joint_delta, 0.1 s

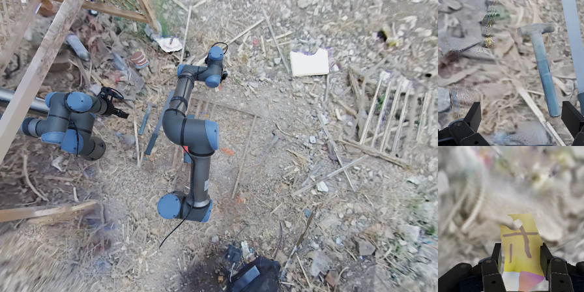R joints -65 -139 -65 -66 90 -29, 760 -102 16, 0 0 -100, 80 -61 0, 43. L joints 26 -136 140 -99 -76 -69, 267 200 183, 26 2 -97, 8 -100 0, 88. Camera 187 -471 1294, 18 11 -98, 53 -85 0

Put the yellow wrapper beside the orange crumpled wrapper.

R500511508480500500460 L500500500500500500499
